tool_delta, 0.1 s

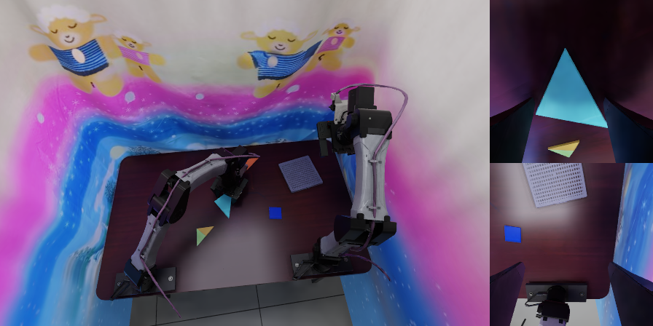R 271 684 464, -5 89 45, 100 0 10, 87. L -98 987 446, 0 100 0, 89 0 -46, 71. Camera 1000, -2 85 53, 100 2 0

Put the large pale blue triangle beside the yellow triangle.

R500500500500500500500 L500500500500500500495
